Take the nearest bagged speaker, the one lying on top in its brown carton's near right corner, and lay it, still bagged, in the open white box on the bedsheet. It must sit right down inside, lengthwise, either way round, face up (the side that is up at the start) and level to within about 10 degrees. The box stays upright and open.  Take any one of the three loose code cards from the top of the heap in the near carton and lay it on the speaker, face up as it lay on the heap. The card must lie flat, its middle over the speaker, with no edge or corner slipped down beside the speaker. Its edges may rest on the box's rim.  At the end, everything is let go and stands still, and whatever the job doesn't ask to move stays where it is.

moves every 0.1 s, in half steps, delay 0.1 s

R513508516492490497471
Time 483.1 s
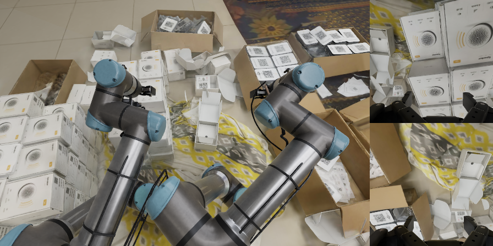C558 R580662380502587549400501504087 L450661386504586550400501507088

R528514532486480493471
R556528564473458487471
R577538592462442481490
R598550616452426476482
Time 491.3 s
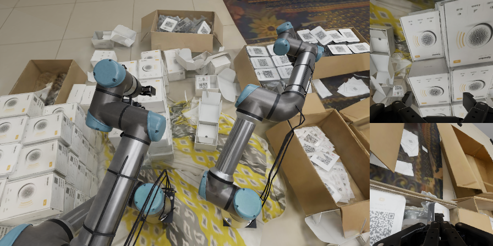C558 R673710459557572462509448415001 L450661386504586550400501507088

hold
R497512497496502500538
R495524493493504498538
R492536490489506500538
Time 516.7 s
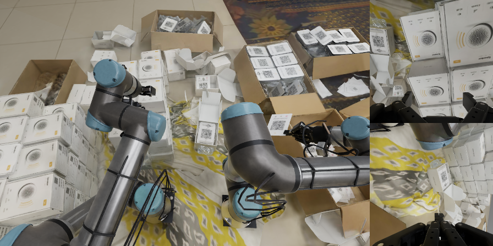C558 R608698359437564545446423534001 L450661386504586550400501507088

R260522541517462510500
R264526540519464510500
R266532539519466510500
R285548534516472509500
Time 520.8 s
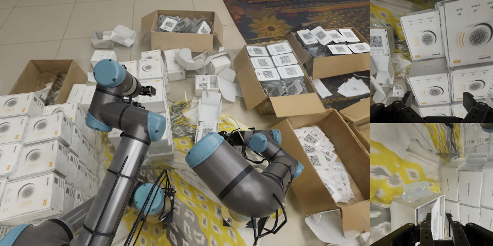C558 R536738372421555527444417507034 L450661386504586550400501507088

R544434487497502475500
R546410486495502470500
R548388485495502465500
R550374485493502462500
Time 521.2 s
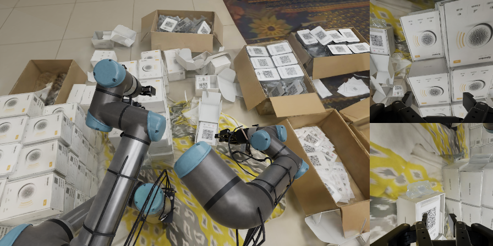C558 R541731370427563527437423508041 L450661386504586550400501507088

R543386485495502465500
R536400488495500470500
R524430490496500480500
R515454494497500488500
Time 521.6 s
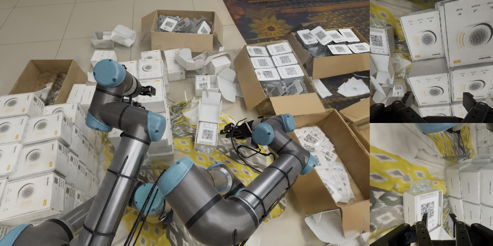C558 R546718369437573525427433510040 L450661386504586550400501507088

R507474497500500494500
R504486499
R502492499
R502496499
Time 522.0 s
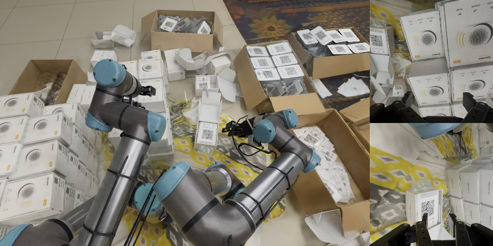C558 R547714368439576525424436511040 L450661386504586550400501507088

R502496499
hold
hold
hold
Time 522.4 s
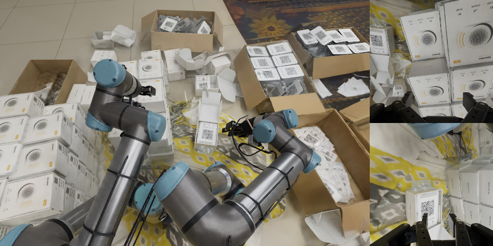C558 R547714368440576525424436511040 L450661386504586550400501507088

hold
hold
hold
hold
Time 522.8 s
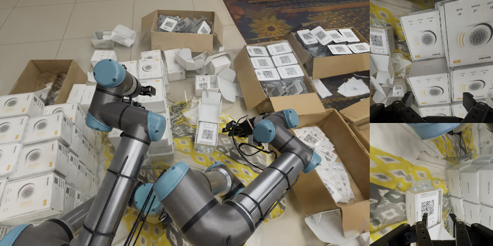C558 R548713368440576525424436511040 L450661386504586550400501507088

hold
hold
hold
hold
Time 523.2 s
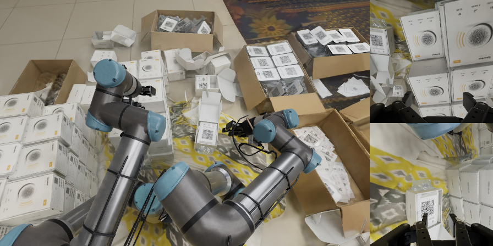C558 R548713368440576525424436511040 L450661386504586550400501507088

done
